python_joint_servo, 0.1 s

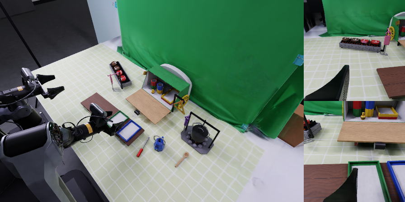R joints 72 113 -46 81 -59 -30, 296 -14 81, 91 6 -40, 7 -100 1, 80. L joints 4 0 2 -12 15 15, 181 297 168, 98 1 -19, 1 -100 -3, 100. Camera 125 -444 698, 45 48 -75, 74 -68 0
right.servo_j([1.254, 1.975, -0.810, 1.417, -1.034, -0.528])
right.gripper.move(0.080)
left.servo_j([0.065, -0.007, 0.032, -0.214, 0.256, 0.256])
left.gripper.move(0.100)

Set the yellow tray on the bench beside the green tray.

right.servo_j([1.109, 1.966, -0.836, 1.318, -0.957, -0.550])
right.gripper.move(0.079)
